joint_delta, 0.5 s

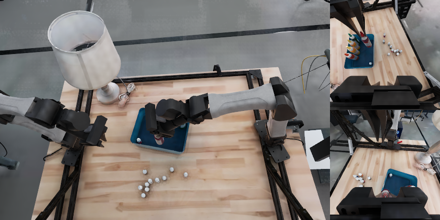R joints -17 106 92 -29 -3 -4, -16 38 192, -7 74 -67, 99 10 1, 19. L joints -1 56 63 -62 1 0, -57 252 222, -16 -55 -82, -96 26 1, 22. Camera -315 -61 1001, 45 8 -89, 0 -100 -9

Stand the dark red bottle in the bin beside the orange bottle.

R378719820422460463481
